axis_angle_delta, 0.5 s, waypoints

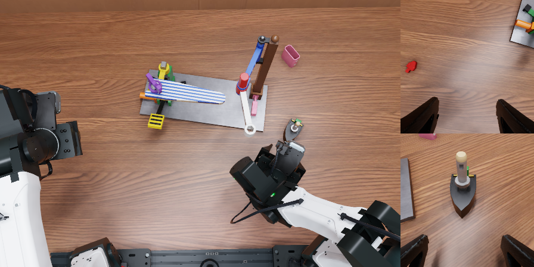R 261 -195 48, 72 -43 -54, -51 -86 0, 71. L 261 315 226, 44 2 -90, 11 -99 4, 54. Camera 27 32 912, 33 -1 -95, -2 -100 0

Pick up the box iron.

right position: 1.7 -0.6 0.2; rotation: -0.21 -0.81 -0.55 3.7; gripper: 7.2
left position: 0.8 0.8 0.6; rotation: 0.93 -0.35 0.05 2.2; gripper: 5.5
